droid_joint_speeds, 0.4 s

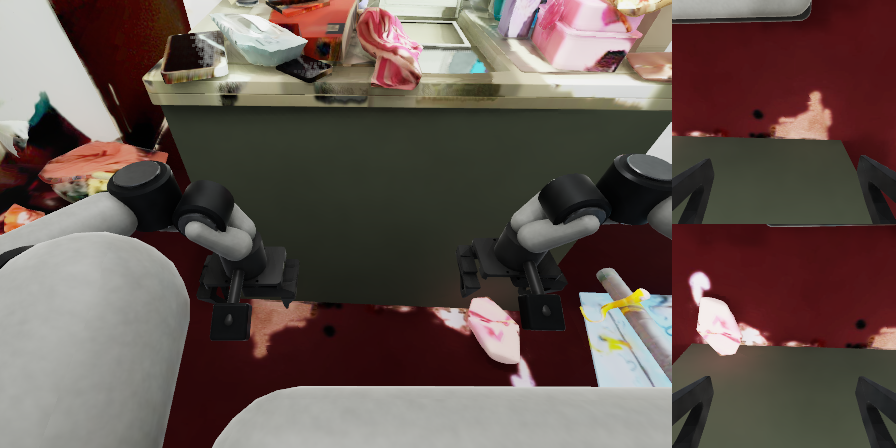R joints -4 74 -6 -140 -25 -52 -91, 355 -192 -215, 1 -1 -100, 2 100 -1, 89. L joints -3 74 -8 -142 -23 -50 -92, 337 181 -219, -4 -1 -100, 0 100 -1, 89. Torso joints 240. Base. Camera 64 59 236, 70 0 -72, 0 -100 0

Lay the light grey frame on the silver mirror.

[-0.10, 0.13, -0.02, -0.05, 0.11, 0.33, 0.07, 0.17, 0.02, 0.15, 0.17, -0.13, 0.07, 0.09, 0.09, 0.01, 0.000, 0.000, 0.000, 0.003]
